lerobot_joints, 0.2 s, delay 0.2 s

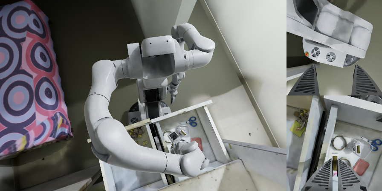R joints 38 -7 -119 -90 11 42 60, 161 67 188, 5 0 -100, -42 91 -2, 13. L joints 155 -4 -4 -111 72 -6 -22, -214 184 -268, 37 -15 -92, -90 -31 -31, 119. Base. Camera 20 -102 1055, -23 3 -97, 14 99 0
{"right_j1.pos": 37.9, "right_j2.pos": -7.0, "right_j3.pos": -119.3, "right_j4.pos": -89.7, "right_j5.pos": 10.8, "right_j6.pos": 41.8, "right_j7.pos": 60.3, "right_grip.pos": 11, "left_j1.pos": 154.5, "left_j2.pos": -3.7, "left_j3.pos": -3.7, "left_j4.pos": -110.8, "left_j5.pos": 72.3, "left_j6.pos": -6.5, "left_j7.pos": -21.6, "left_grip.pos": 99, "forward.pos": 0.0, "left.pos": 0.0, "turn_left.pos": 0.0}

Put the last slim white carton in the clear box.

{"right_j1.pos": 37.0, "right_j2.pos": 1.4, "right_j3.pos": -118.0, "right_j4.pos": -85.9, "right_j5.pos": 11.8, "right_j6.pos": 42.4, "right_j7.pos": 58.6, "right_grip.pos": 0, "left_j1.pos": 154.5, "left_j2.pos": -3.7, "left_j3.pos": -3.7, "left_j4.pos": -110.8, "left_j5.pos": 72.3, "left_j6.pos": -6.5, "left_j7.pos": -21.6, "left_grip.pos": 99, "forward.pos": -0.1, "left.pos": -0.2, "turn_left.pos": 0.0}
